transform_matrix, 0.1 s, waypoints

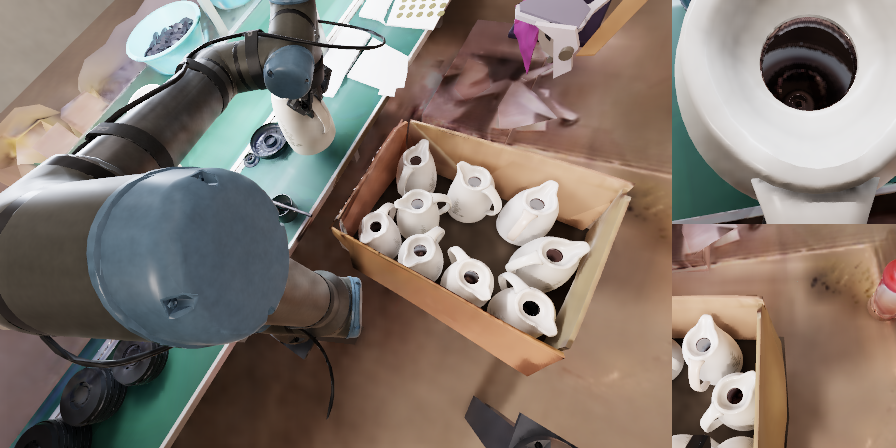R 377 -363 434, 49 2 -87, -2 -100 -3, 88. L 464 463 224, 4 27 -96, 99 -15 0, 27. Camera 79 -7 764, 22 41 -89, 50 -83 -25
right matrix: 0.870 -0.020 0.492 0.377 -0.032 -0.999 0.016 -0.363 0.492 -0.030 -0.870 0.434; gripper: 0.088
left matrix: 0.147 0.988 0.041 0.464 0.952 -0.153 0.267 0.463 0.270 0.000 -0.963 0.224; gripper: 0.027

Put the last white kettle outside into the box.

right matrix: 0.870 -0.020 0.492 0.377 -0.032 -0.999 0.016 -0.363 0.492 -0.029 -0.870 0.434
left matrix: 0.225 0.972 0.064 0.460 0.936 -0.234 0.262 0.352 0.270 0.001 -0.963 0.224; gripper: 0.000
